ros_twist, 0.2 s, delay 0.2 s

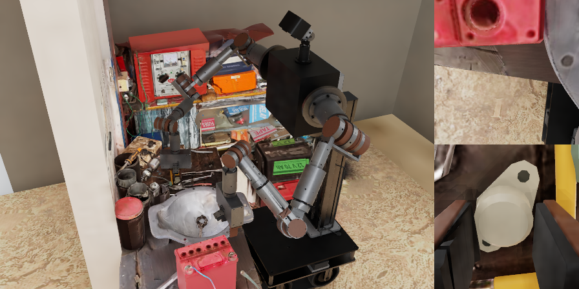R 482 -164 27, 0 0 -100, 94 -34 0, 24. L 454 452 259, 0 1 -100, 0 -100 -1, 72. Camera 871 1475 1358, -28 -78 -56, -94 34 0

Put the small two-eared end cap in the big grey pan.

right_twist: {linear: {x: 0.001, y: 0.071, z: 0.203}, angular: {x: 0.30, y: -0.14, z: -0.06}}
right_gripper: {position: 0.000}
left_twist: {linear: {x: 0.000, y: 0.000, z: 0.000}, angular: {x: 0.00, y: 0.00, z: 0.00}}
left_gripper: {position: 0.072}
